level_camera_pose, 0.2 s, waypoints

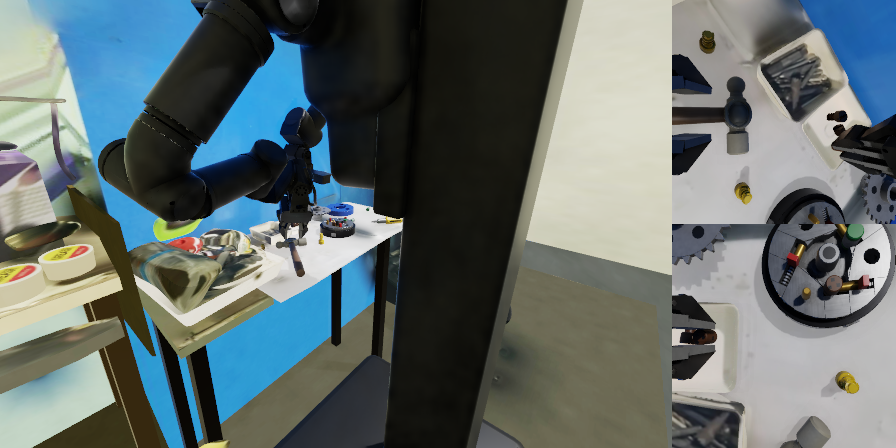R -126 339 998, 0 100 0, -61 0 -80, 14. L -122 325 803, -17 86 47, 97 6 24, 35. Camera 393, 0 35 94, 100 0 0
R468585499500600500439500420014 L469581451483586547597506524035

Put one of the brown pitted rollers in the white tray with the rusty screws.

R468588499500600500438500421000 L469581451483586548597505524036
